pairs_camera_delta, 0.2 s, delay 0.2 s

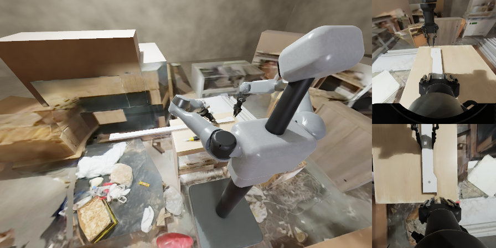R 482 -82 1335, -6 74 67, -22 -67 71, 25. L 286 -22 1279, 68 41 60, 22 67 -71, 44. Camera 867, 1 -73 -68

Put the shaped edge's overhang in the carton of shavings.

R: position x=-17 y=+8 z=+2 rotation rx=-0.1 ry=+0.0 rz=+0.7 grip=+1 | L: position x=+0 y=+0 z=+0 rotation rx=+0.0 ry=-0.1 rz=+0.0 grip=-44
